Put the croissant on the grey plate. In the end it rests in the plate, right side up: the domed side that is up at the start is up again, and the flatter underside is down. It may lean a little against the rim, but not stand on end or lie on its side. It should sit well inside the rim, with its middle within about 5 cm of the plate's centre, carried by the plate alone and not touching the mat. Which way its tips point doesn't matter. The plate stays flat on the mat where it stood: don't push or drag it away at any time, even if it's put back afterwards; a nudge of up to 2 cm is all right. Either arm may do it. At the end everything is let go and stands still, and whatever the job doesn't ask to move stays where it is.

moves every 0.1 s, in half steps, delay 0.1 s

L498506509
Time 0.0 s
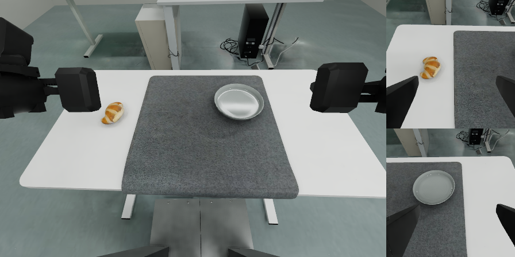C556 R563548307499562579600503500086 L440551310501564577600500498086

L493522532500502500500
L486546561498504500500
L477570584497508503500
L466590597497508503500
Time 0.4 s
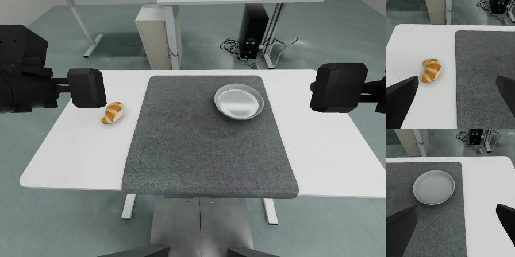C556 R563548307499562579600503500086 L438558318502565576600500497086

L458606599499508502500
L452614592499510502500
L446620577498510500500
L446614560500508500500
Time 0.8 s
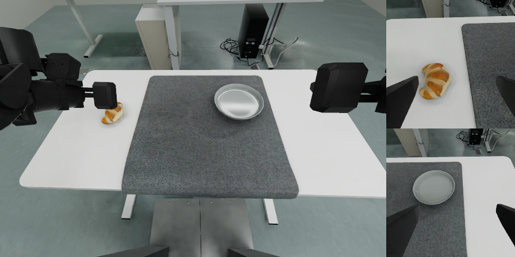C556 R563548307499562579600503500086 L430577334505566575600501492086

L453602544500506500500
L466580529500506502500
L479550515
L493520506
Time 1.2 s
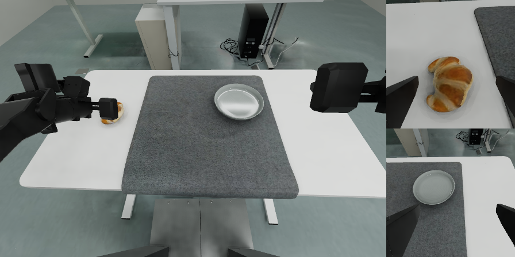C556 R563548307499562579600503500086 L420599343509566574599501487086

hold
hold
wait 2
L502508508
L502516516502500500500
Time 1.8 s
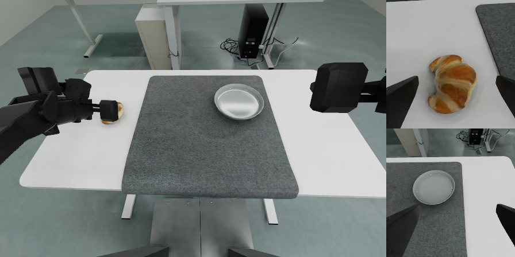C556 R563548307499562579600503500086 L420600344509566575599501487086

L503522522504500499500
L502518516
L501520512
L501524512
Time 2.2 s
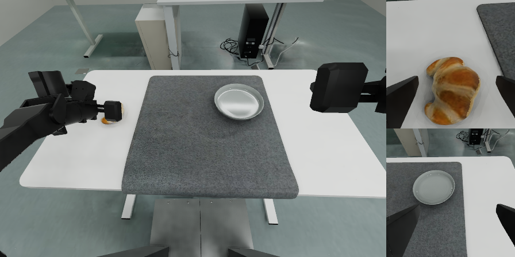C556 R563548307499562579600503500086 L420604347510565576599501487086

L501526514
L501526514
L501526514
L503528514
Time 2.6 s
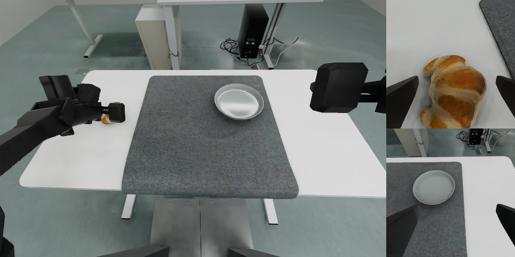C556 R563548307499562579600503500086 L420608349510565576599501487086

L501528514
L500522510
L501508506500500500495
L500500502500500500495
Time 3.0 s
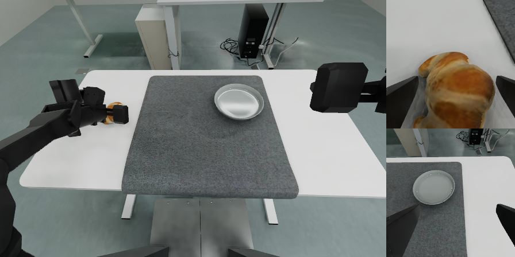C556 R563548307499562579600503500086 L421613351510565575599501487086

L500500500500500500491
L500500500500500500491
L498500500500498500491
L500500500500500500491
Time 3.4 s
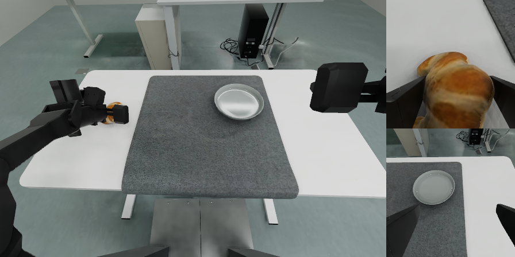C556 R563548307499562579600503500086 L421614351510565576599501487068

L500502500500500500495
L500500500500500500491
L502500500500500500491
L500498500502500500495
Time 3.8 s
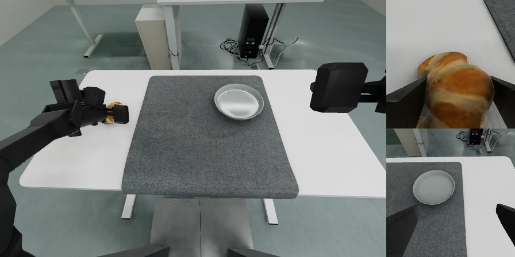C556 R563548307499562579600503500086 L421614352509565576599501487062

L500500500500500500491
L500498500500500500495
L498498500500500500495
L500488500500500500495
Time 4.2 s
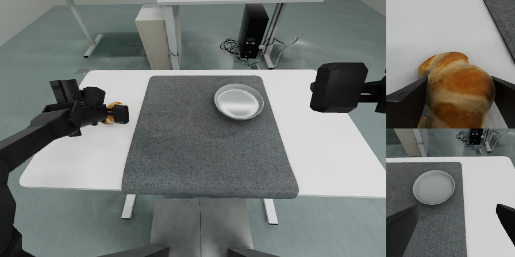C556 R563548307499562579600503500086 L421614351509565576599501487061

L500476500500500500506
L500468498
L500468498
L501470498
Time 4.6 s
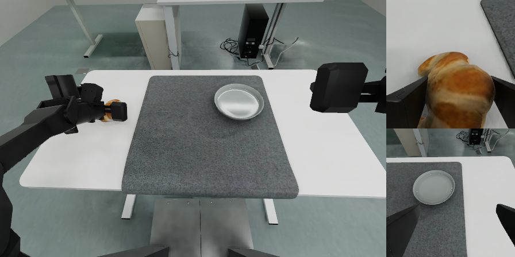C556 R563548307499562579600503500086 L421609351509565576599501487061

L500470500
L500468500
L502470500
L500478498
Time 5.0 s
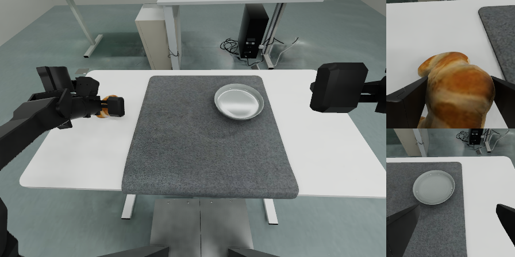C556 R563548307499562579600503500086 L421604352509565576599501487061

L500492498
hold
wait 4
L514498509502502500500
L550494527502508501500
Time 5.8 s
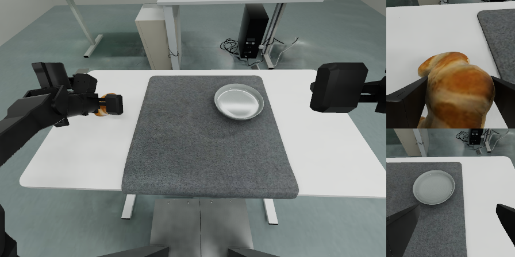C556 R563548307499562579600503500086 L421601352510565576599501487061

L603490552504516501500
L656486568506524501500
L704486569508528498500
L742486559510532498500
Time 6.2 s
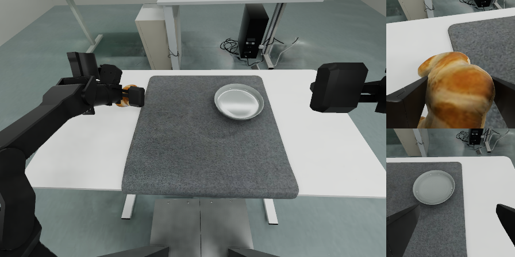C556 R563548307499562579600503500086 L444599362519562576597502474061

L769488534512534497500
L783490506511536495500
L778494477511534493500
L754494454509530494500
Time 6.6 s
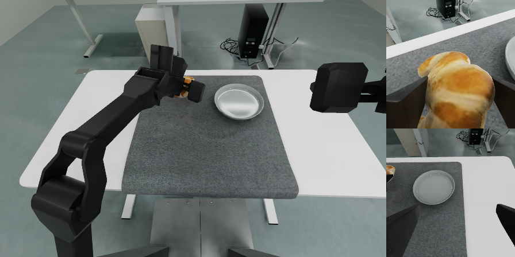C556 R563548307499562579600503500086 L491598368536557574589503455061

L718500442507526494500
L662500445505520495500
L596502463503512495500
L534502488
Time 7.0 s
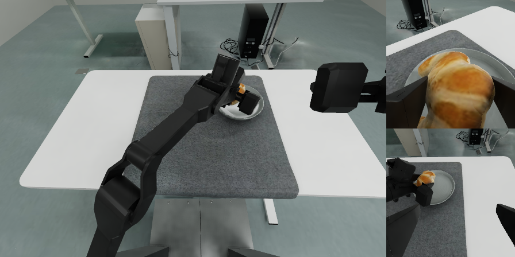C556 R563548307499562579600503500086 L538598356553551568578502437061

hold
L497502503
hold
hold
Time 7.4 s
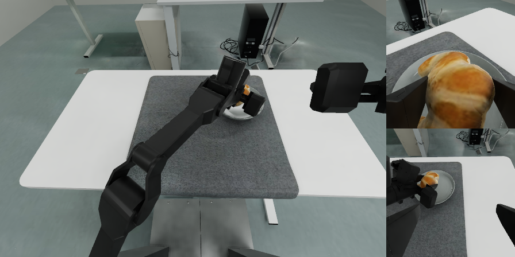C556 R563548307499562579600503500086 L540598356554550568578502437061

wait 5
L499510502499500502500
L500516502
L502518501499500502500
L502520501
L502514501499500502500
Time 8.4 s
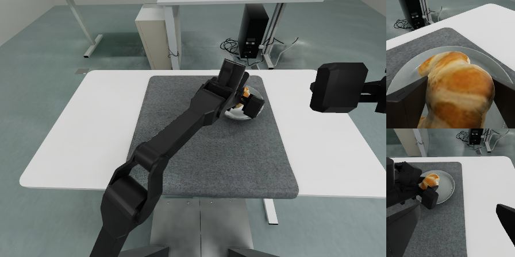C556 R563548307499562579600503500086 L540602356553552567578502437061

L500514502
L500512502
L500512500498500500500
L502510500
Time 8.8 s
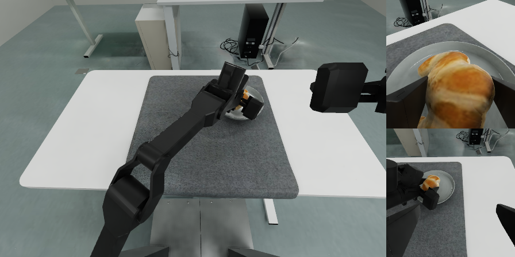C556 R563548307499562579600503500086 L540604356552553567578502437061

L499510502499500502500
L500510500
L500506502
L502508501498500500500
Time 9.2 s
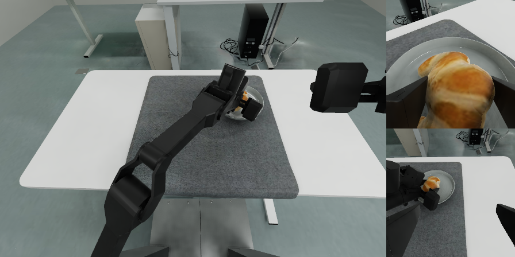C556 R563548307499562579600503500086 L540606356552554566578502437061

L502508500
L500510500
L500510500
L500506502498500500500
